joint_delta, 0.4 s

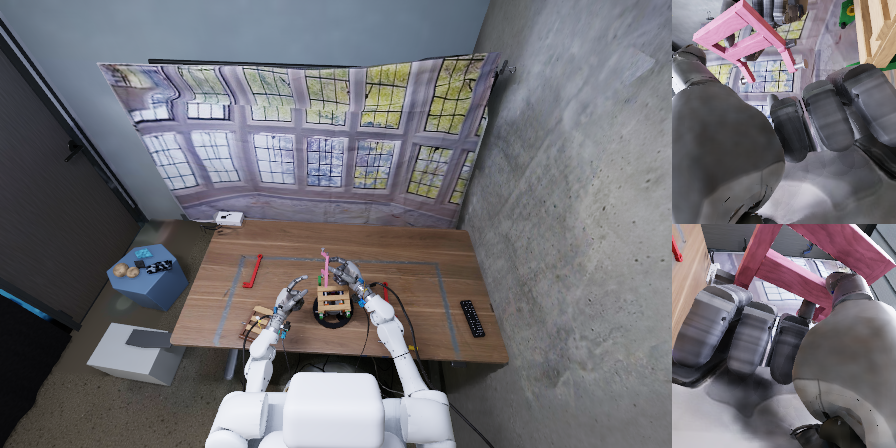R joints -57 -17 -17 -108 36 -6 15, 534 39 312, -4 95 32, -90 -17 40, 18, tips -50 -155 230, -48 -181 231, -23 -147 130, -4 -151 127, 16 -156 123. L joints 83 5 -3 -116 -27 1 -18, 465 118 257, 24 -92 31, 89 8 -45, 77, tips -78 123 224, -79 215 223, -30 149 127, -9 149 125, 11 154 120. Camera -87 5 1293, 65 0 -76, 2 -100 1

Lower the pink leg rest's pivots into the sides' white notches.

R489545467536501544503482t500500500i500500500r500500500 L500500500500500500500503t500501500i500499500
